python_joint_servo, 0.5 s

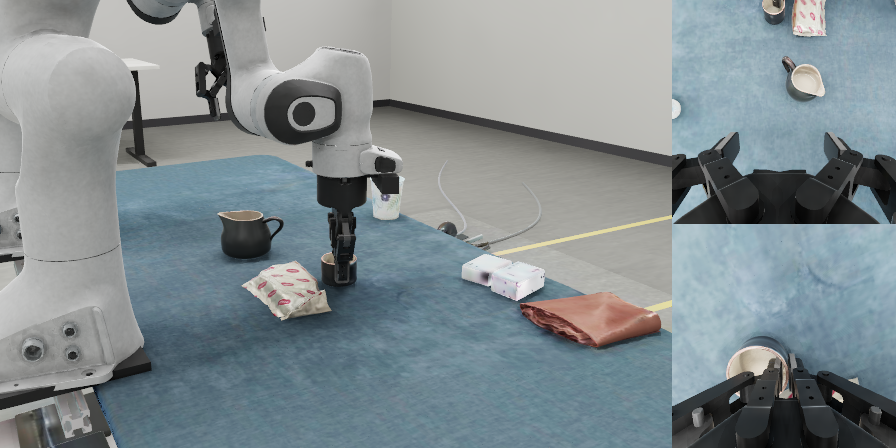R joints 13 9 -8 -157 5 166 -23, 388 -230 32, 0 0 -100, -39 -92 0, 6. L joints -17 -24 5 -156 -24 133 49, 370 111 228, 0 -34 -94, -100 -1 0, 85. Camera -118 -1101 427, 47 83 -30, 87 -50 0
right.servo_j([0.221, 0.154, -0.143, -2.747, 0.085, 2.894, -0.397])
right.gripper.move(0.006)
left.servo_j([-0.305, -0.426, 0.093, -2.718, -0.425, 2.327, 0.848])
left.gripper.move(0.085)

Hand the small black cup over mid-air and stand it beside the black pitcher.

right.servo_j([0.236, 0.068, -0.161, -2.758, 0.032, 2.821, -0.352])
right.gripper.move(0.000)
left.servo_j([-0.319, -0.421, 0.147, -2.730, -0.483, 2.320, 0.944])
left.gripper.move(0.077)
